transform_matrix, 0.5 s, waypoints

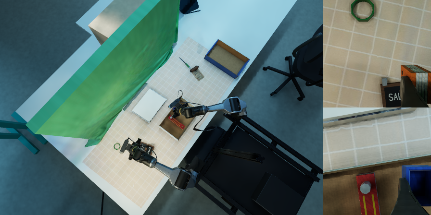R 370 -7 102, 36 -5 -93, -12 -99 1, 29. L 439 396 138, 36 9 -93, 24 -97 0, 19. Camera 319 238 1218, 13 -16 -98, -78 -63 0
right matrix: 0.926 -0.122 0.356 0.370 -0.112 -0.993 -0.049 -0.007 0.359 0.005 -0.933 0.102; gripper: 0.029
left matrix: 0.903 0.237 0.359 0.439 0.221 -0.971 0.086 0.396 0.370 0.002 -0.929 0.138; gripper: 0.019

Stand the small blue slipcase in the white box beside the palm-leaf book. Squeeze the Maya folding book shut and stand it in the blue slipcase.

right matrix: 0.906 -0.112 0.408 0.329 -0.116 -0.993 -0.013 0.042 0.406 -0.035 -0.913 0.120; gripper: 0.000
left matrix: 0.938 0.142 0.317 0.405 0.135 -0.990 0.042 0.357 0.320 0.004 -0.947 0.143; gripper: 0.000
